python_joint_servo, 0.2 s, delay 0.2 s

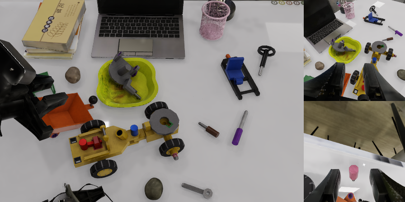R joints 73 123 -87 -36 39 -102, 215 150 22, 45 21 -87, -40 92 1, 41. L joints -11 76 -68 -38 47 57, 328 135 286, 61 -55 -57, -74 -65 -16, 24. Camera 6 -37 726, 56 -1 -83, -1 -100 0
right.servo_j([1.266, 2.148, -1.523, -0.636, 0.681, -1.781])
right.gripper.move(0.041)
left.servo_j([-0.189, 1.328, -1.195, -0.667, 0.829, 0.996])
left.gripper.move(0.024)

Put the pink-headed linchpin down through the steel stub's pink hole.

right.servo_j([1.256, 2.161, -1.523, -0.633, 0.670, -1.778])
right.gripper.move(0.000)
